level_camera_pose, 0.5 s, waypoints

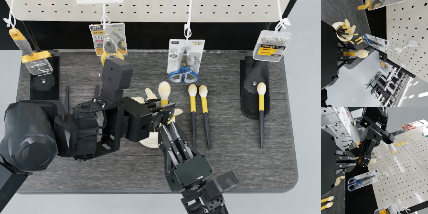R 16 892 322, -43 -15 89, 84 30 45, 13. L 11 858 361, 70 55 46, 70 -39 -60, 13. Camera 1143, 0 92 39, 100 0 0
R504723331457485589584530545013 L503714340570555546570461440013

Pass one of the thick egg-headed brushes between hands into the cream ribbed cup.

R516727325459492591586530541024 L501714342565551557575469442000
